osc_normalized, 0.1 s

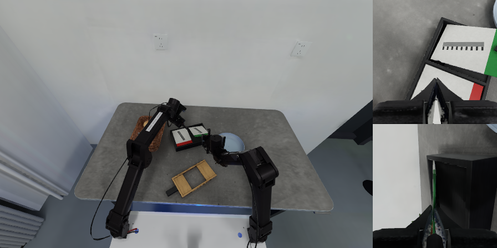R 504 -80 85, 87 33 -36, -37 -3 -93, 3. L 552 49 133, 39 -42 -82, -74 -67 0, 0. Camera -97 34 851, 67 -1 -74, 2 -100 3

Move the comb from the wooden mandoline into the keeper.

[0.002, 0.005, -0.015, -0.025, -0.014, 0.010, 1.00, 0.000, 0.000, 0.000, 0.000, 0.000, 0.000, 1.00]
